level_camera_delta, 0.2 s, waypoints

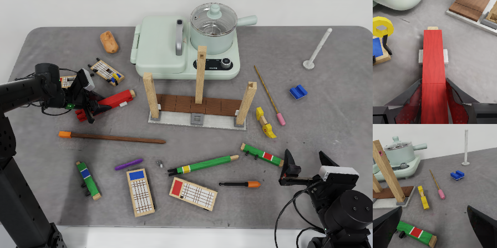R 298 590 241, -6 24 97, 98 18 1, 91. L -267 684 459, 64 70 33, 47 -1 -88, 28. Camera 702, 0 87 49, 100 0 0

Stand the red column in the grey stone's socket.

L501447480500499501486
